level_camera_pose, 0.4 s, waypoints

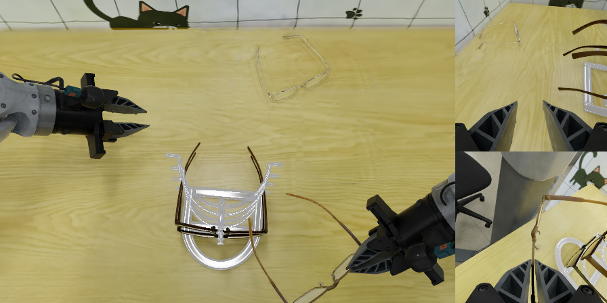R 180 686 62, -68 65 -35, -66 -32 68, 3. L -149 743 311, 79 59 18, 22 0 -98, 25. Camera 849, 0 95 32, 100 0 0
R545671265432565465434468568003 L463686328579559518522500402025

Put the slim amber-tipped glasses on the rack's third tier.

R533670264434564462434473570000 L463686328579559518522500402026
